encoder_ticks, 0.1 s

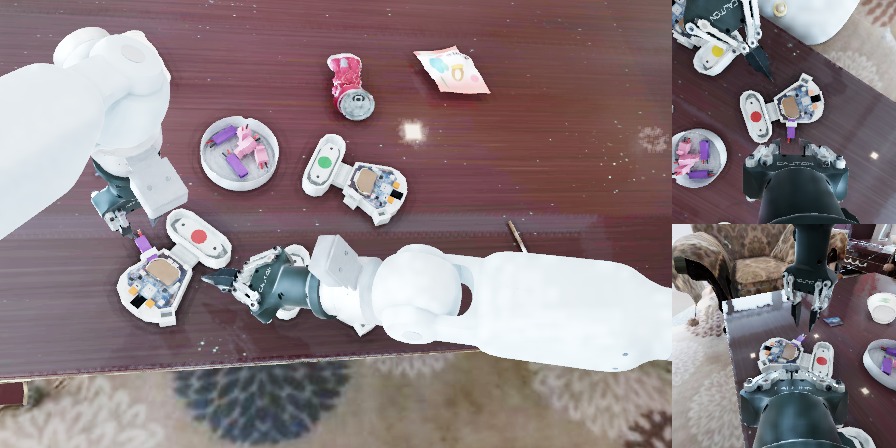R joints 0 65 -68 90 63 -16 5, 455 186 56, 31 74 -60, 92 -40 -1, 0. L joints -32 -48 88 -77 6 -22 60, 528 270 60, 0 0 -100, -52 85 0, 32. Camera 156 200 866, 41 -21 -89, -10 -98 19
2048,2788,1276,3075,2766,1865,2105,0,1682,1505,3047,1176,2111,1793,2727,32

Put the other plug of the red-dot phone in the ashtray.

2053,2789,1279,3079,2764,1869,2102,0,1685,1507,3040,1170,2119,1790,2731,33
